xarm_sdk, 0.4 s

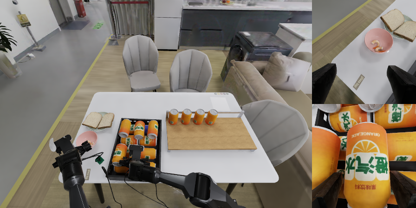R 266 192 97, 55 18 -81, 2 -98 -20, 73. L 241 464 229, 50 43 -75, 65 -76 -1, 83. Camera -82 75 895, 70 0 -71, 1 -100 1
right.set_servo_cartesian([265.9, 192.1, 97.2, -166.1, -32.9, -6.6])
right.set_gripper_position(745)
left.set_servo_cartesian([241.2, 464.3, 228.8, -179.2, -41.4, 39.8])
left.set_gripper_position(850)

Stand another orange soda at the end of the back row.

right.set_servo_cartesian([267.8, 190.1, 98.1, -166.1, -32.9, -7.1])
right.set_gripper_position(326)
